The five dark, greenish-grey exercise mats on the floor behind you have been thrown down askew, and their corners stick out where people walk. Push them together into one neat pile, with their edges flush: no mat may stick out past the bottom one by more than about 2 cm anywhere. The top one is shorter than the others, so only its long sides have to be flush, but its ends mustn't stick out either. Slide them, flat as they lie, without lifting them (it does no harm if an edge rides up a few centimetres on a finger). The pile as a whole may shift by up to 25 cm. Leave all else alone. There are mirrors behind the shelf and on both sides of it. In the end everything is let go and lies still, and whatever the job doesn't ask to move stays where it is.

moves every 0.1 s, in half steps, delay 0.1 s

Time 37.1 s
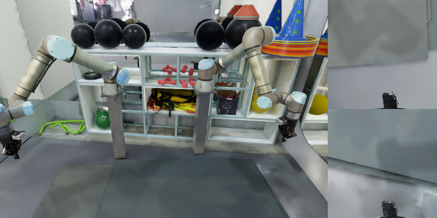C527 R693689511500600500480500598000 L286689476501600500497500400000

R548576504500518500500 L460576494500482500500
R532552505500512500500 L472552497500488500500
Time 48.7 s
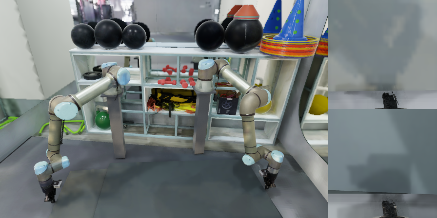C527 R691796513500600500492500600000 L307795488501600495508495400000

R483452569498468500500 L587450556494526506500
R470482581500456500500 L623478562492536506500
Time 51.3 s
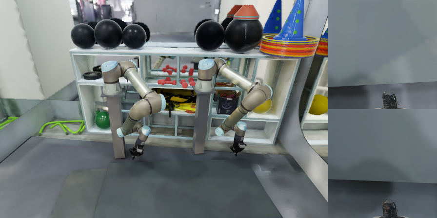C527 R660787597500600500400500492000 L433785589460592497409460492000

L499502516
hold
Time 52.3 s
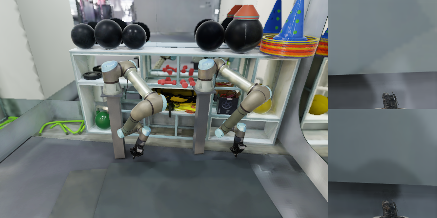C527 R660792597500600499400500492000 L432791593460592497409460493000

R497550482 L493550480
R501530472 L488530464
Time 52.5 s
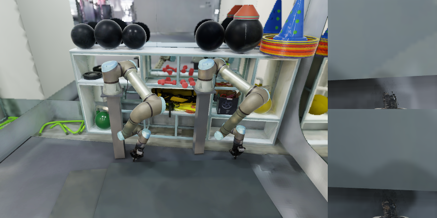C527 R660797596500600499400500492000 L432796592460592497409460493000

R501520472 L488520459
R503510474 L486508453
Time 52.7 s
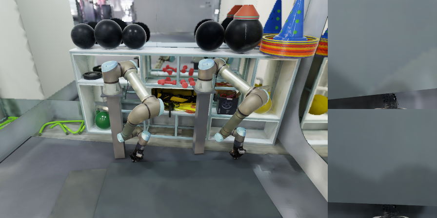C527 R660800594500600499400500492000 L431799589460592497409460493000

R505508478 L488506451
R507504482 L486502449
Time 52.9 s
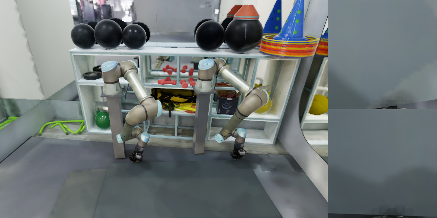C527 R660801591500600499400500492000 L430799585460592497409460493000

R509502482 L486502449
R509502478 L488502447
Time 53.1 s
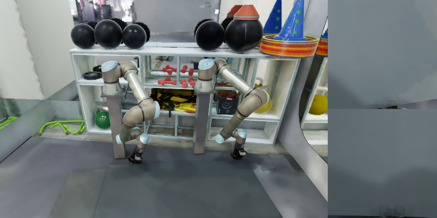C527 R661801590500600500400500492000 L429800581460592497409460493000

R509502476 L489502444
R511502467 L493500444
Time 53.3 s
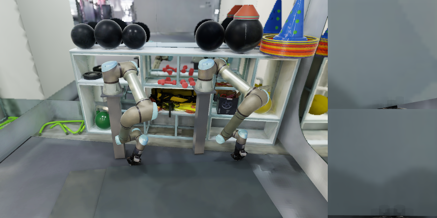C527 R661801588500600500400500492000 L427800576460592497409460493000

R512500463 L497500444
R512502457 L501500442
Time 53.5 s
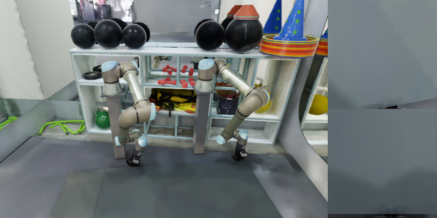C527 R662801586500600500400500492000 L427800572460592497409460493000

R512500457 L503500440
R510502459 L501500444
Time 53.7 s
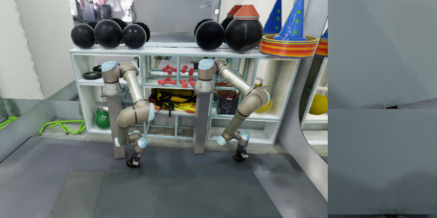C527 R663801583500600500400500492000 L427800568460592497409460493000

R510500461 L502500448
R508500466 L502500458
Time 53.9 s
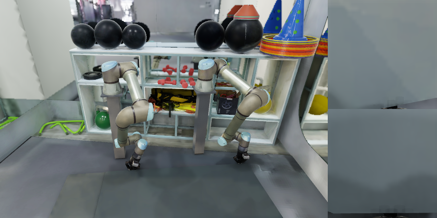C527 R664802579500600500400500492000 L427800563460592497409460493000

R507498472 L502498464
R505500482 L503498474
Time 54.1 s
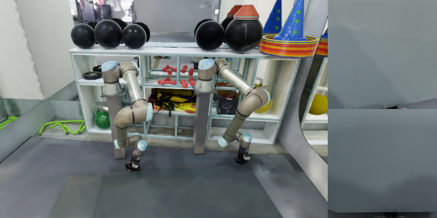C527 R664802577500600500400500492000 L427801560460592498409460492000

R505500486 L503498478
R504500492 L503498484
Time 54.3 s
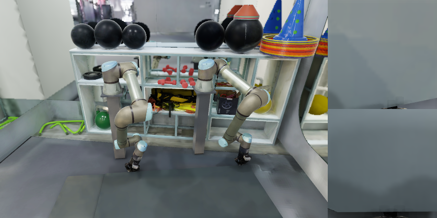C527 R665802576500600500400500492000 L426800559460592498409460492000

R502498494 L503498488
R502498494 L503498488
